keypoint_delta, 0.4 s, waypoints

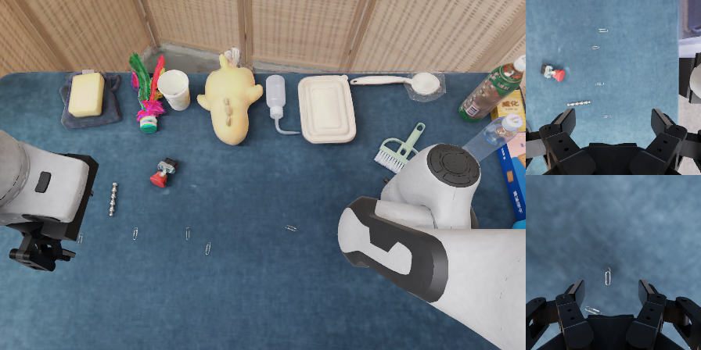R 251 779 187, -1 100 0, -74 0 -68, 62. L -269 529 128, 1 100 -1, -12 -1 -99, 85. Camera 834, 0 93 36, 100 0 0

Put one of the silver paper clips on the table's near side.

R503509506477500477527501524
